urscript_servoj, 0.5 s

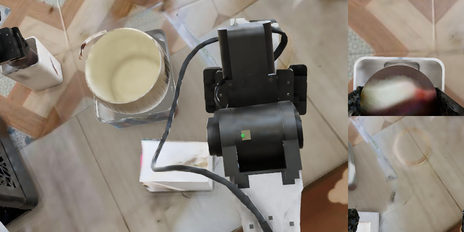R joints 7 88 99 -67 4 5, 374 -193 297, 56 -1 -83, 0 -100 1, 93. L joints 13 126 121 -58 -1 -5, 519 357 155, 42 13 -90, 30 -95 1, 66. Camera 146 -198 861, 28 21 -93, 6 -98 -20
servoj([0.1271, 1.5330, 1.7325, -1.1703, 0.0777, 0.0951]) # right
rq_move(3) # right
servoj([0.2326, 2.2012, 2.1123, -1.0175, -0.0251, -0.0809]) # left
rq_move(76) # left

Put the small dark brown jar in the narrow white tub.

rq_move(0) # right
servoj([0.2365, 2.1911, 2.0020, -0.9128, -0.0197, -0.0895]) # left
rq_move(187) # left
